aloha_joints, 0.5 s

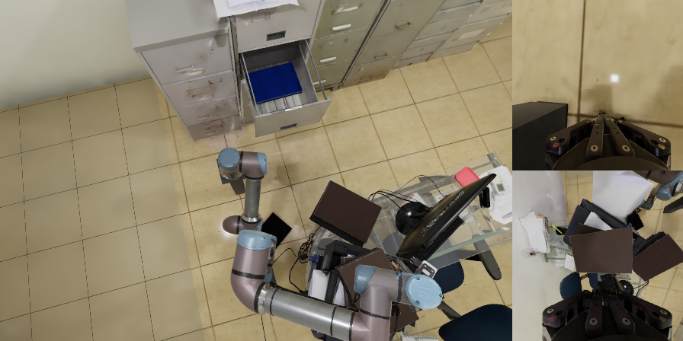R joints 65 -97 68 -82 -95 -28, 480 -413 1335, 28 -24 -93, -1 97 -25, 1. L joints -20 40 49 -185 -88 -111, -22 -179 19, 0 -12 -99, -4 99 -12, 0. Camera 39 -107 2306, 6 23 -97, 97 -26 0
[-0.350, 0.691, 0.859, -3.235, -1.538, -1.944, 0.00, 1.132, -1.692, 1.189, -1.424, -1.665, -0.490, 0.01]

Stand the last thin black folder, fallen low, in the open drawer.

[-0.308, 0.696, 0.942, -3.325, -1.544, -1.902, 0.00, 1.132, -1.692, 1.189, -1.424, -1.665, -0.490, 0.00]
